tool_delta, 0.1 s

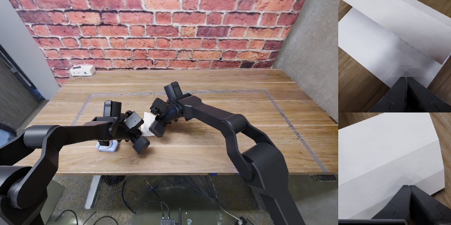R -66 515 441, -61 73 32, 42 -5 91, 0. L -132 532 383, 41 76 51, 67 13 -73, 0. Camera 547, -1 72 69, 100 1 0

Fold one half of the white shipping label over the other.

R495499505500500499500 L498501501499499500500
